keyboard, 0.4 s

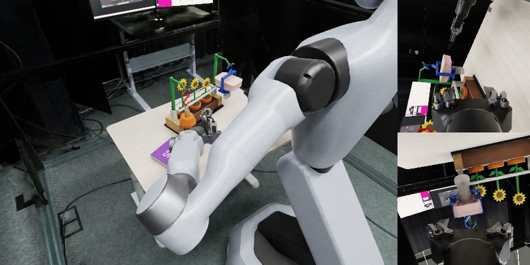R 230 644 1002, -74 -13 66, -64 -17 -75, 89. L 51 659 813, 31 34 89, 7 92 -38, 69. Camera 825, -1 67 74, 100 1 0

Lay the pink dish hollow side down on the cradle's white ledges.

R> d5 r1 s6 k1 j1 L> r3 s7
